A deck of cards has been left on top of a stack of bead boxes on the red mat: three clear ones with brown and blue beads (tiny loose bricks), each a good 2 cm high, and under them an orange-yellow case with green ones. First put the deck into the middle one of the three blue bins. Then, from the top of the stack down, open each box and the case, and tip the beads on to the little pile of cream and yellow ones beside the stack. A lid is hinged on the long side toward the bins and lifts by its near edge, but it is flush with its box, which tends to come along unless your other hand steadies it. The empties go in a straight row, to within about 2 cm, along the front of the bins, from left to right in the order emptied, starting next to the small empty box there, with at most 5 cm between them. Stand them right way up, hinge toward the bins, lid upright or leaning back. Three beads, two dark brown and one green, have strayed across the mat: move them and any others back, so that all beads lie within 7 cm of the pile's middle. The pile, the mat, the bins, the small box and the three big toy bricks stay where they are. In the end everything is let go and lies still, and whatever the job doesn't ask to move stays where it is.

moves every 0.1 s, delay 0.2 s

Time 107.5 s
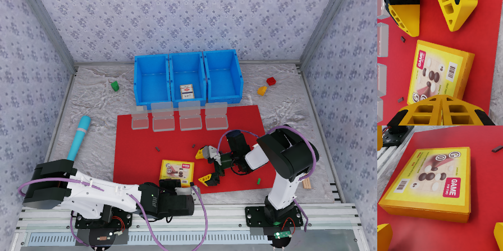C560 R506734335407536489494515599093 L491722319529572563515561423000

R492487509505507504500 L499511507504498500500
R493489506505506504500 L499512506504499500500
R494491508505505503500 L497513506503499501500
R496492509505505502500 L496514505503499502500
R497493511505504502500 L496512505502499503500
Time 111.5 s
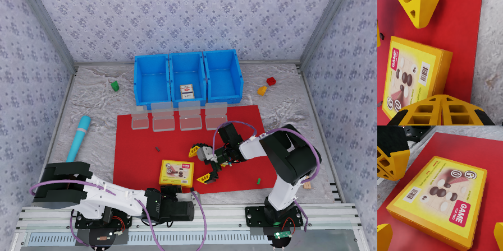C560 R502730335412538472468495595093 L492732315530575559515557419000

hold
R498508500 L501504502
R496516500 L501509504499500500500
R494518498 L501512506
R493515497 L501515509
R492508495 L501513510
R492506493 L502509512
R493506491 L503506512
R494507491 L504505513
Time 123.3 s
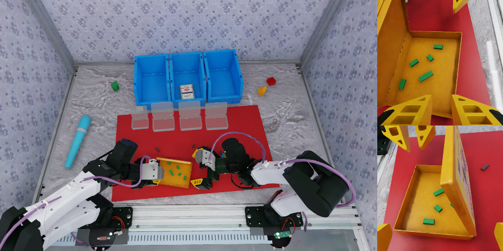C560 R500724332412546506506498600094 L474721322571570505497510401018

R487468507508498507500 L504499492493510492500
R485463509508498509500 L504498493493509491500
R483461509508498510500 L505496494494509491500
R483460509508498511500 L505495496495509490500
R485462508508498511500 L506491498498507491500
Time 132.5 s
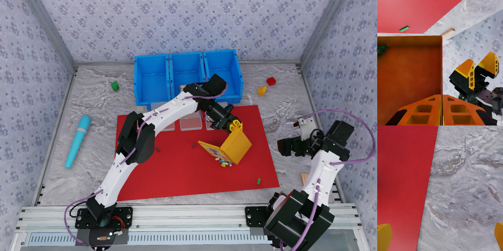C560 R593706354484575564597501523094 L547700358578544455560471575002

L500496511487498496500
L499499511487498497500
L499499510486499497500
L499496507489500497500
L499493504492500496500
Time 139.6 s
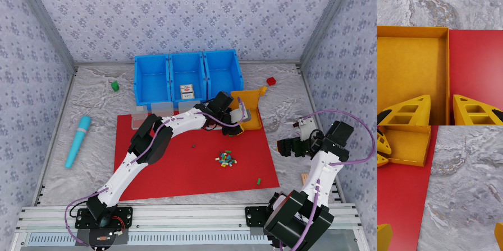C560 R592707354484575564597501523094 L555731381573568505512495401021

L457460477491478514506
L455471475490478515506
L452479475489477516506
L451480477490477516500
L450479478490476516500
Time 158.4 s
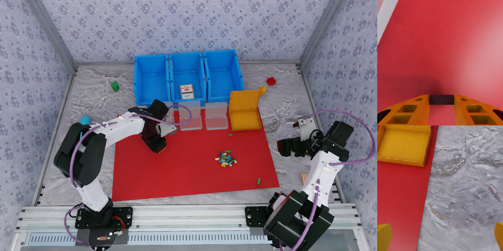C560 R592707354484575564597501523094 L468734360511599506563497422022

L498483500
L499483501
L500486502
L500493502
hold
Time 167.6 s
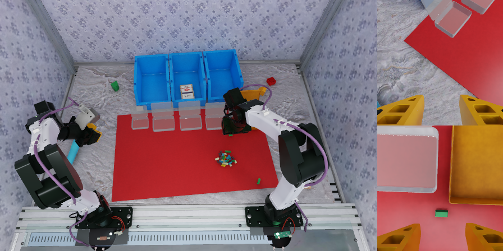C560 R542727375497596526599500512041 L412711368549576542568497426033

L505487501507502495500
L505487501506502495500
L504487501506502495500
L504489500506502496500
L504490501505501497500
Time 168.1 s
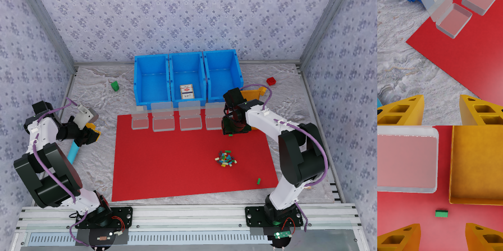C560 R542727375496596526599501512041 L412710368551575543567497426033

L503493500503501498500
L502494500
L501496500
L500496500
L499497500
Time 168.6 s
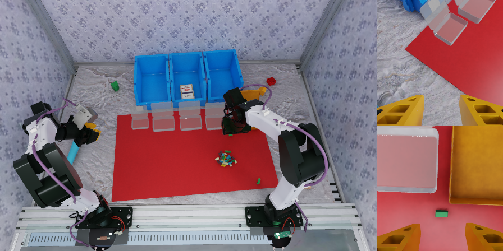C560 R542727375496596526599501512041 L414708368555571544565497424033

L499498500
hold
hold
hold
R500512498500503500500
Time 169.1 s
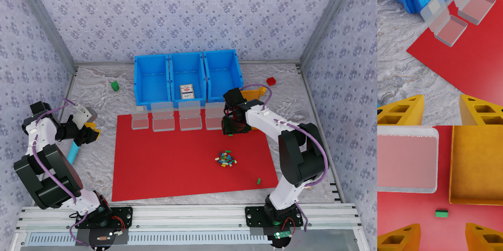C560 R542727375496596526599501511041 L414707368554571545565498424033

R501523496500506500500
R501528495499506500500
R503529496500505500500
R502520501502503500500
R501513504503502500500
R501510504503501500500
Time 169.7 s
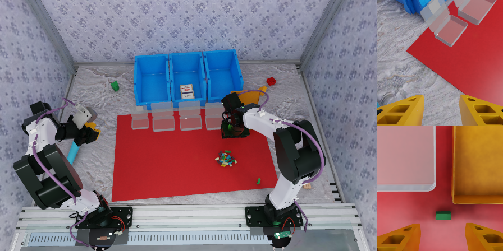C560 R542734373497597523600501507041 L414707368554571545565498424033

R502511502
R503512500
R504513498
R504512498501501499495
R504509498501501499495
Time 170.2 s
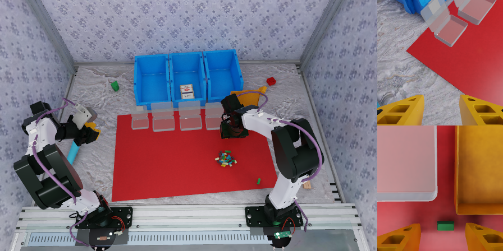C560 R541736375497597525600502507041 L413707368554571545566498424033

R504507499501501499491
R504507498501501499491
R504507498501501499491
R504507498501501499491
R503505499501501499491
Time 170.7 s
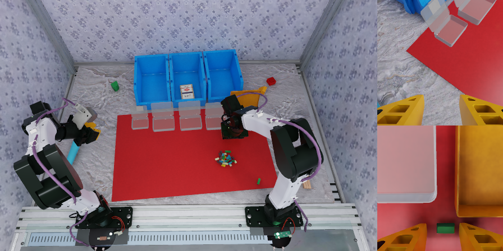C560 R541737374497597525600502507027 L413707368554571545566498424033

R502505498501500500491
R501505497500500500491
R501505496499500500492
R501505496498500500493
R501505496498500500495
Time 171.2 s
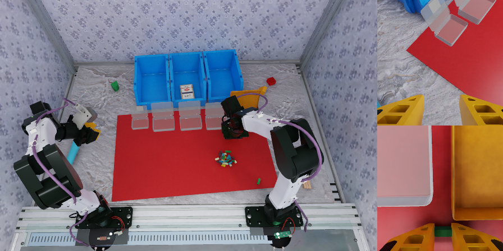C560 R542737375498596527600501506014 L413707368554571545566498425033

R501505496498500500495
R500497497498500500506
R500489499
R500476499
R500464499
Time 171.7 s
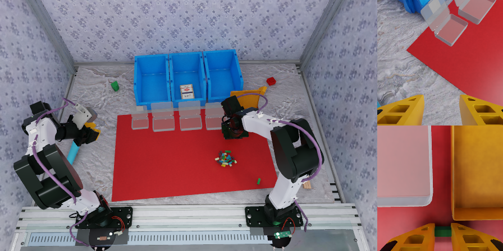C560 R542737375498596528600501506015 L413707368554571545566498425033

R499464501
R499469501
R499475499
R499478500
R498478502
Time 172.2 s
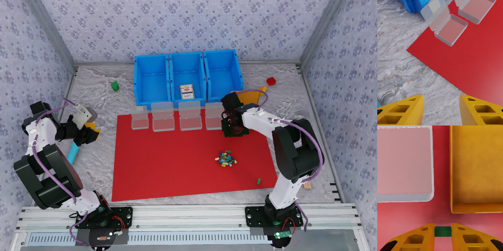C560 R542734375499597524600499506015 L413707368554571545566498425033

R498477503503500502500
R498480503503500502500
R499487501
R500496499
R500502498
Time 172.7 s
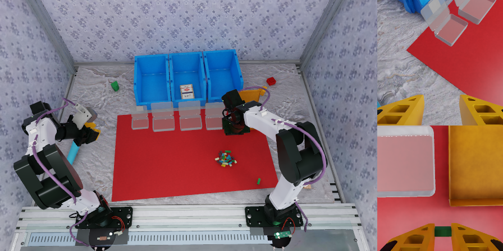C560 R542728376498596527600501506015 L413707368554571545566498425033

R500502499
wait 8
R497497491
R495493481
R493493471
R493494462
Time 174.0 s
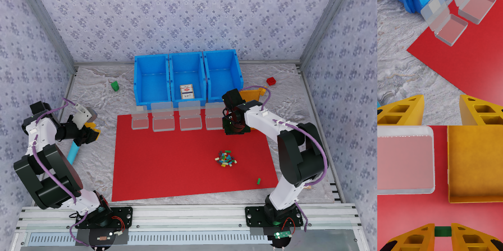C560 R541727375498596527600501505015 L413707368554571545566498425033

R495500457
R497505458498501498500
R499511460498502497500
R501514462499502497500
R503518469500503496500
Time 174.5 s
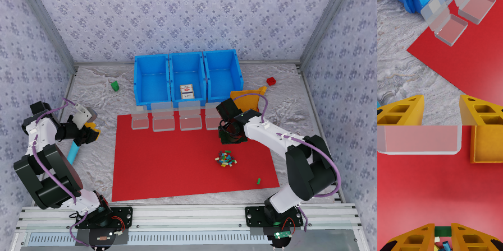C560 R535726359494596526600504508015 L413707368554571545566498425033

R504520477501503496500
R505518488502503497500
R504514497504503498500
R503508503505502499500
R503505504505501498500
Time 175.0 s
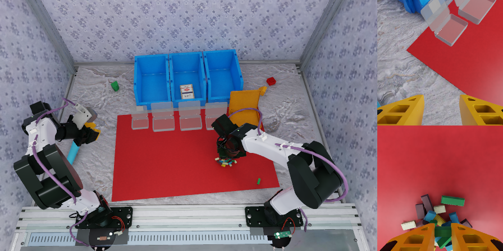C560 R535732350496598521600502507015 L413707368554571545566498425033

R503504503504501498514
R504504502504500497511
R505504501503500497506
R505504501503500497500
R504503501503500498500
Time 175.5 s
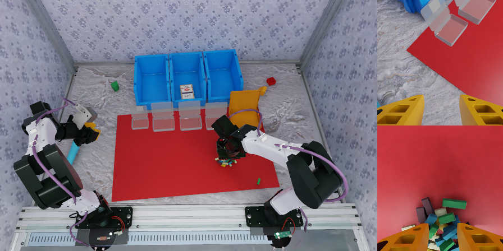C560 R535733351496597523600503506026 L413707368554571545566498425033

R503502502
R501489502
R500477502
R510475491499505500500
R521477481497510500500
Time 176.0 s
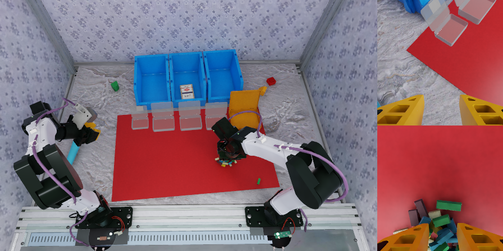C560 R536733351498596526600501506026 L413707368554571545566498425033

R530484472494514500500
R537491465492516499505
R542498459489518498505
R541500459488517497500
R540500458488517498500
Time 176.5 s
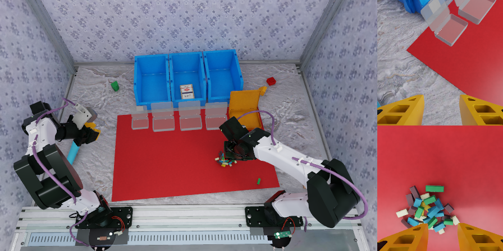C560 R543725345497596528600505493029 L413707368554571545566498425033

R538500459488517499500
R535501459488516499500
R525502465489511499500
R520506468488509500506
R518509471489509500506
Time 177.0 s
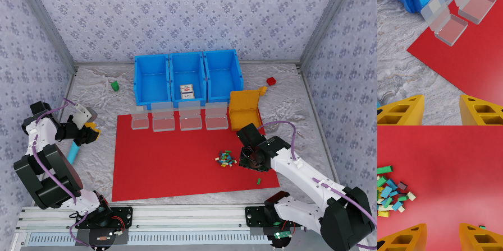C560 R556723335503597524596504472031 L413707368554571545566498425033

R517510472489509501500
R513508474490507501500
R510506477491506502500
R508506478491505502500
R507506479491504502500
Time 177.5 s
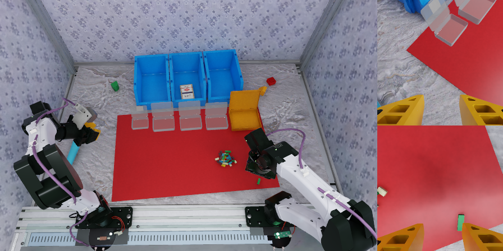C560 R561725331506598521593502464035 L413707368554571545566498425033

R507506479491504502500
R506506479491504502500
R505505480491503502500
R502504482492502502500
R501503484492501502500
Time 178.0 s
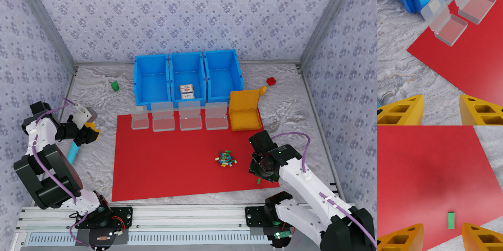C560 R564726329506598519591502459035 L413707368554571545566498425033

R500503484492501502500
R500503485492501502500
R500503485492501502500
R500503487493501502500
R500502490495500501500
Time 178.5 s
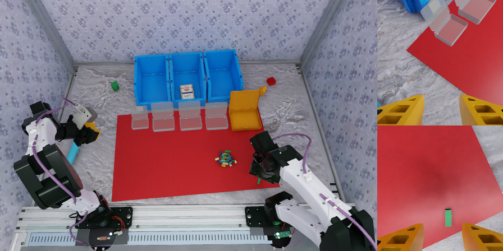C560 R564726327505599516591502458035 L413707368554571545566498425033

R500501494
R500501497
hold
hold
hold
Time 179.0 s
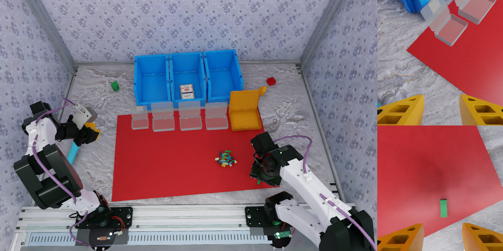C560 R564726324505599512591501458035 L413707368554571545566498425033

hold
R501512499501498500500
R503523497501497500500
R502525500502497500500
R498519509505497501500
R495509516507497502500
R494506517507497502500
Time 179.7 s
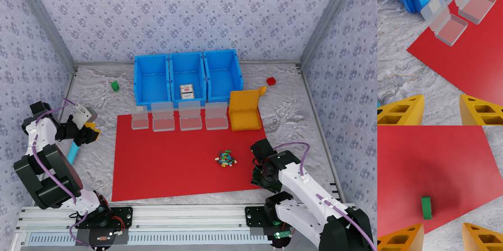C560 R566735320507600507591497458035 L413707368554571545566498425033

R495504516506497502500
R496505513505497502500
R497506511504498501500
R497506510504498501500
R496504510504498501495
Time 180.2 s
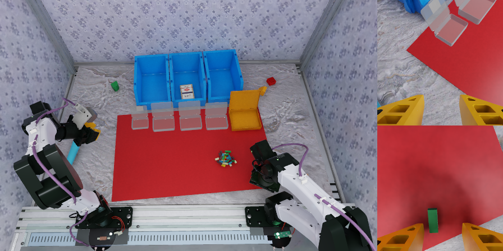C560 R566737321505599510591499458035 L413707368554571545566498425033

R496502510504498501495
R497503509504498501491
R498502509503498500491
R499502508503498500491
R499502507503498500491
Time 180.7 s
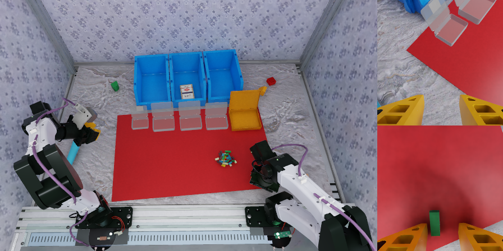C560 R565737322504599511591501458024 L413707368554571545566498425033

R499502507502498500491
R499502506502498500491
R499502506502498500493
R499501505502499500494
R499501504502499500495
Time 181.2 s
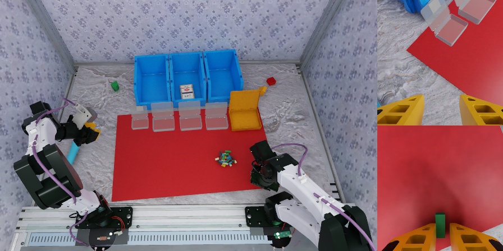C560 R565737322505599512591500459009 L413707368554571545566498425033

R499501504501499500495
R499501504501500500495
R499501504501500500495
R499501503501500500506
R499493505
R498486507
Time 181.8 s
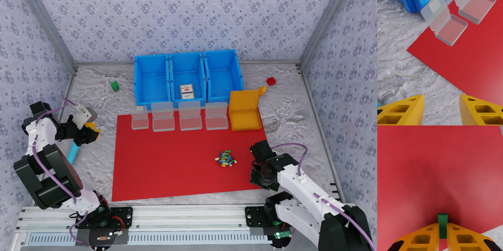C560 R565737323505599512592500460006 L413707368554571545566498425033

R498473507
R498460508
R499465504
R502478496
R504489492497500499500
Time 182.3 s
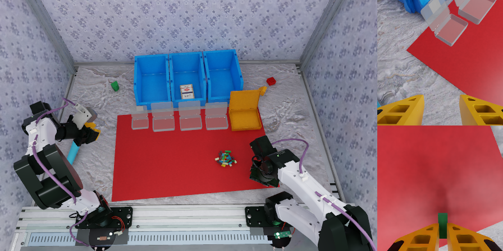C560 R564730327504599515592503460006 L413707368554571545566498425033

R503491494
R502490496
R501490497
R501491499
R500494500
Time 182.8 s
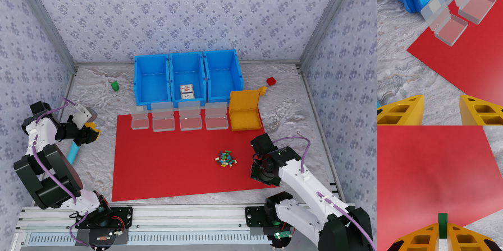C560 R565729325505599512592501460006 L413707368554571545566498425033

R500497499
hold
hold
hold
hold
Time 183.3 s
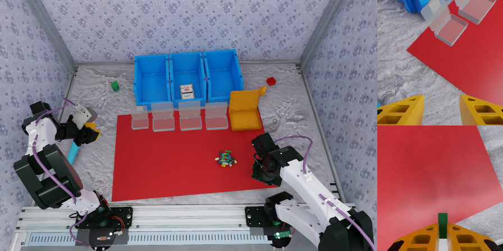C560 R565727324505599512592500460007 L413707368554571545566498425033

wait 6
R488497510
R476493518
R472492521
R469498523
R467502526502505500500
R468503526503505500500
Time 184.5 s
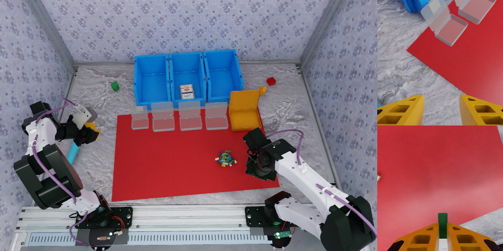C560 R557725328504599510593499463006 L413707368554571545566498425033

R467507529504505500500
R467511530504505500500
R469513528504504500500
R475516525504504500500
R480519521505504500500
